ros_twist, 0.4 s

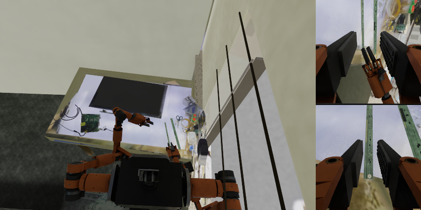R 390 -118 24, 76 16 -63, 20 -98 0, 18. L 471 47 218, 13 -62 -78, 16 -76 63, 31. Camera -130 -39 1408, 55 2 -84, 4 -100 0

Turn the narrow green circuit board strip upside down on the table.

right_twist: {linear: {x: -0.001, y: 0.005, z: -0.005}, angular: {x: 0.00, y: 0.01, z: 0.01}}
right_gripper: {position: 0.018}
left_twist: {linear: {x: 0.000, y: 0.000, z: 0.000}, angular: {x: 0.00, y: 0.00, z: 0.00}}
left_gripper: {position: 0.032}
